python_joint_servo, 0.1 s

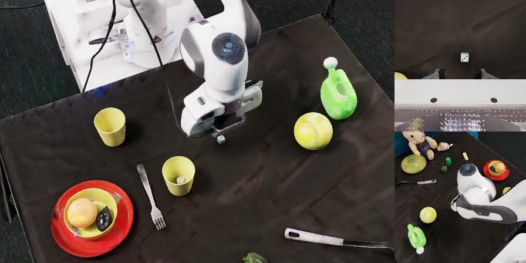R joints 41 -5 -40 -141 -6 138 45, 468 10 88, -2 -1 -100, -10 100 -1, 41. Camera 1083 -324 1126, -50 22 -84, 40 91 0
arm.servo_j([0.712, -0.091, -0.692, -2.459, -0.104, 2.401, 0.792])
arm.gripper.move(0.041)

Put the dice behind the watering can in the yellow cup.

arm.servo_j([0.711, -0.118, -0.683, -2.486, -0.116, 2.425, 0.810])
arm.gripper.move(0.042)
